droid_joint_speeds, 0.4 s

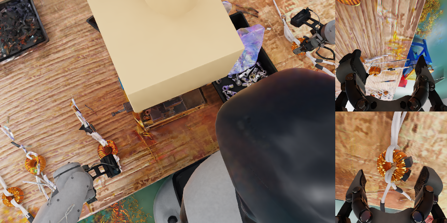R joints -62 -13 41 -72 -16 -19 42, 351 -555 43, 23 8 -97, 24 -97 -2, 99. L joints 25 1 4 -127 52 -38 -55, 216 397 133, 0 12 -99, -100 -5 -1, 95. Camera 147 136 1174, 17 -8 -98, -44 -90 0

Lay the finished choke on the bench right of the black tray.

[-0.15, 0.70, -0.02, -0.55, 0.46, 0.02, -0.31, 0.17, 0.00, 0.00, 0.00, 0.00, 0.00, 0.00, 0.00, 0.20]
